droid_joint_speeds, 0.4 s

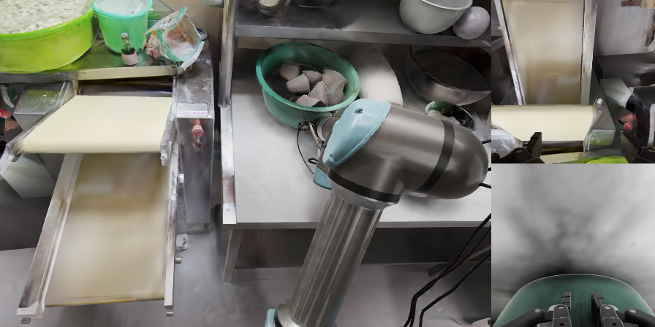R joints 69 -52 111 -194 -75 -15, 738 -381 64, 73 -1 -69, 1 100 0, 26. L joints 72 -126 111 -102 -81 -16, 375 365 435, 48 1 -88, -1 100 1, 87. Camera 1 -3 875, 57 -13 -81, -8 -99 11

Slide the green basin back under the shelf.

[0.02, 0.03, -0.10, 0.07, -0.02, 0.02, 0.71, 0.00, 0.00, 0.00, 0.00, 0.00, 0.00, 0.00]
